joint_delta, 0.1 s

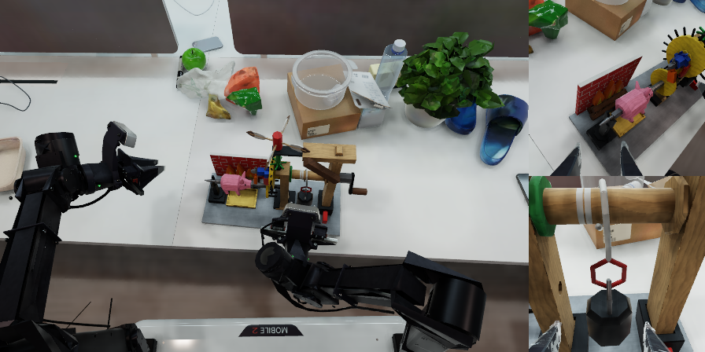R joints 63 100 38 25 71 35, 298 -77 111, 95 -20 -22, -21 -98 -1, 51. L joints 13 81 71 -46 54 35, 352 236 244, 49 -71 -51, -70 -66 26, 25. Camera -20 -14 863, 48 3 -88, -2 -100 -4

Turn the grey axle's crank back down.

R518491506446519546501 L500500500500500500501
